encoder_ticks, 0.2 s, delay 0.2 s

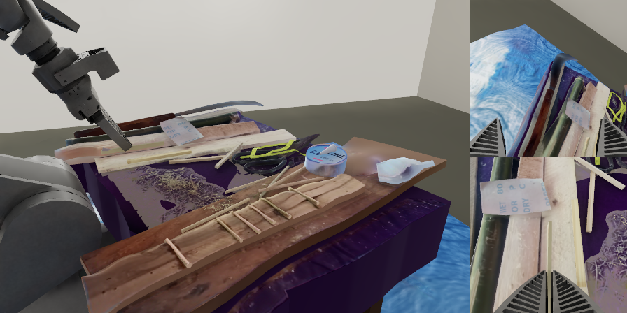R joints 8 12 -139 -94 161 49 -50, 425 105 29, 51 3 -86, -13 -99 -11, 5. L joints 114 -15 -28 -167 -57 72 26, 355 280 251, 77 2 -64, 33 -87 37, 119. Camera 228 -706 348, 47 78 -40, 86 -52 0
2135,2181,471,977,3881,2608,1479,5,3349,1873,1727,145,1398,2870,2349,119

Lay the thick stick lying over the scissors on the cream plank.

2107,2169,477,998,3844,2591,1466,1,3349,1873,1727,145,1398,2870,2349,119
